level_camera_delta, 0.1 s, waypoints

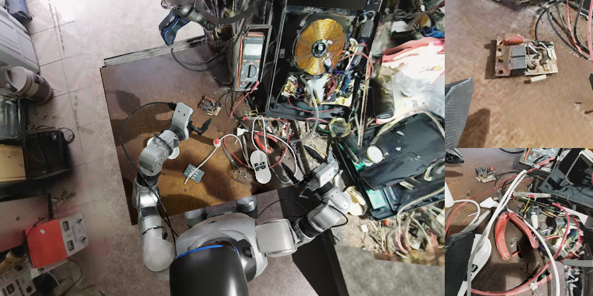R 229 599 23, -57 27 77, 81 3 59, 82. L -76 646 167, 52 54 66, 83 -15 -53, 82. Camera 705, 1 100 8, 100 -1 0

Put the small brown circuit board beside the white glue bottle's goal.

L502501507500499516500
